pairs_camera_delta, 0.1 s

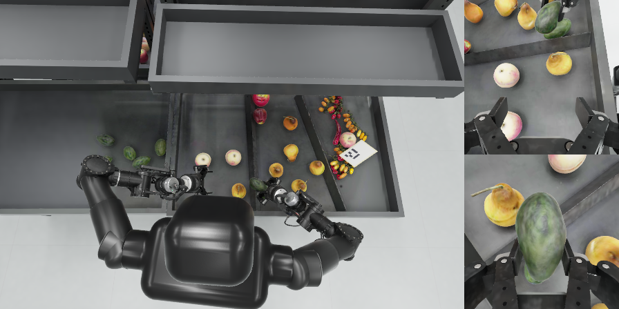R 139 156 1292, -40 -11 91, 59 -79 16, 48. L -93 122 1191, 54 5 84, -1 100 -5, 87. Camera 1406, 2 -31 -95

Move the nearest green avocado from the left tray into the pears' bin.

R: position x=+60 y=+14 z=+14 rotation rx=-3.6 ry=+2.8 rz=+13.1 grip=-44 | L: grip=+1
